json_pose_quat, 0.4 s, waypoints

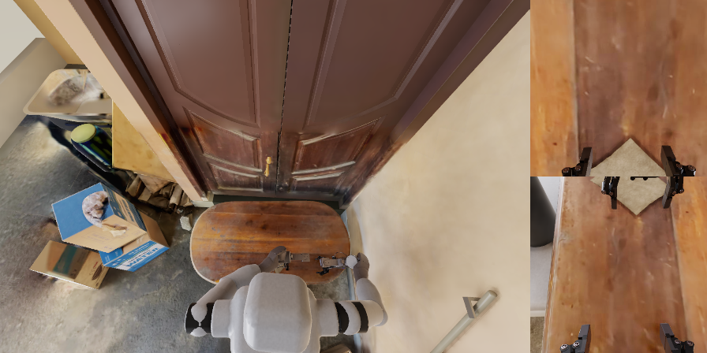R 225 -298 48, 0 64 -77, 100 0 0, 70. L 255 -110 26, 0 -19 -98, -100 -1 0, 70. Camera 59 23 1519, 48 0 -88, -1 -100 -1
{"right": {"position": [0.225, -0.298, 0.048], "rotation": [0.242, -0.664, -0.665, -0.240], "gripper": 0.070}, "left": {"position": [0.255, -0.110, 0.026], "rotation": [0.065, 0.706, -0.702, 0.067], "gripper": 0.070}}

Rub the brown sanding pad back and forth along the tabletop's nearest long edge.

{"right": {"position": [0.224, -0.298, 0.047]}, "left": {"position": [0.254, -0.110, 0.021], "rotation": [0.062, 0.706, -0.703, 0.067]}}
